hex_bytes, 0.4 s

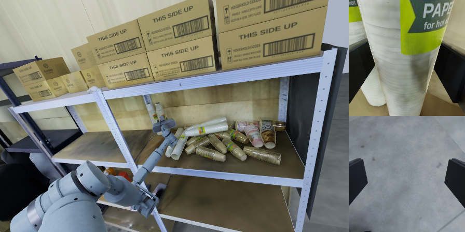R 608 899 -106, 47 82 33, 61 -3 -79, 88. L -213 491 1033, -19 20 96, 98 -1 19, 61. Base. Head 54 32. Camera 613, -10 41 90, 97 24 0

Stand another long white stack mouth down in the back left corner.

8008008008008008000387FC7EC79880A7FB7F64E3800800800800800
